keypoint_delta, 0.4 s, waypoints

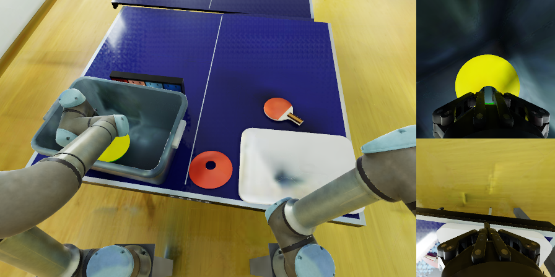R 691 939 368, -33 93 19, -12 15 -98, 0. L -474 903 507, -1 100 2, -72 -2 69, 19. Camera 979, -1 87 50, 100 1 0

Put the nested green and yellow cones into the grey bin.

R500500500499501496501499504 L493538497473501522532499467
